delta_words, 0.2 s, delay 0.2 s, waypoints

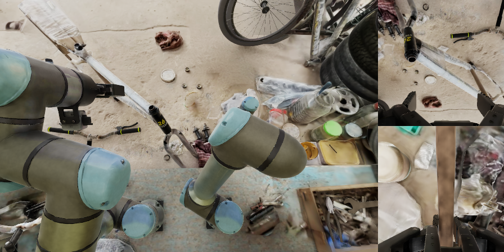R 309 1018 405, 0 100 -1, -82 0 -57, 23. L -235 443 284, 1 87 49, -100 3 -3, 88. Camera 1135, 3 93 38, 100 -3 0

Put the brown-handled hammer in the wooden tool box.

R right 3 up 18 away 1 tipaway 0 close 23 L up 1
